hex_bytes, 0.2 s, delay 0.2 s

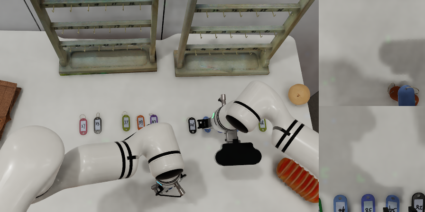R 179 819 258, -1 98 21, -100 0 -5, 31. L 63 826 92, 10 99 -7, 84 -5 55, 21. Camera 866, 4 93 36, 100 -4 0

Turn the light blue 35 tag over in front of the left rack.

8077FE8108008008008498077F7813800800800BF6
